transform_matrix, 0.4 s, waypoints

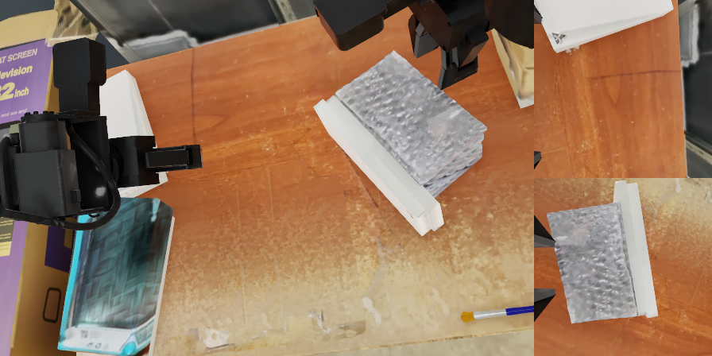R 438 -259 149, -6 16 -98, 93 38 0, 40. L 414 80 92, 35 -14 -93, -13 -99 10, 105. Camera 106 -225 739, 36 25 -90, -8 -95 -29
right matrix: -0.371 0.927 -0.061 0.438 0.913 0.376 0.162 -0.259 0.173 0.004 -0.985 0.149; gripper: 0.040
left matrix: 0.927 -0.135 0.350 0.414 -0.089 -0.986 -0.142 0.080 0.364 0.101 -0.926 0.092; gripper: 0.105

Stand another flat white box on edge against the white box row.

right matrix: -0.371 0.927 -0.062 0.437 0.913 0.376 0.160 -0.260 0.172 0.003 -0.985 0.148
left matrix: 0.946 0.280 0.166 0.444 0.275 -0.960 0.051 0.169 0.174 -0.003 -0.985 0.063; gripper: 0.106
